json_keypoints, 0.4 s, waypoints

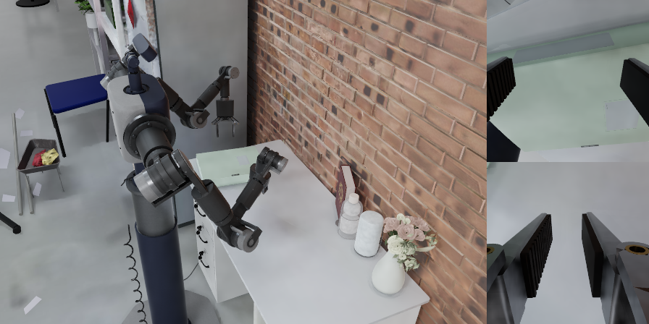R 449 -43 106, 11 44 -89, 55 -77 -31, 23. L 478 433 114, -11 -30 -95, 94 -35 0, 75. Camera -204 -1516 1366, 31 77 -56, 93 -37 0
{"right": {"points": [435.8, -95.8, 212.8, 437.1, -26.7, 112.4, 460.4, -59.6, 99.1]}, "left": {"points": [491.3, 469.0, 227.7, 522.4, 416.2, 114.2, 433.8, 449.5, 113.8]}}

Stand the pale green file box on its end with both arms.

{"right": {"points": [432.4, 10.6, 185.3, 435.7, 85.4, 90.9, 451.3, 71.5, 83.0]}, "left": {"points": [495.9, 487.6, 190.4, 532.6, 431.2, 80.4, 439.8, 450.0, 80.5]}}
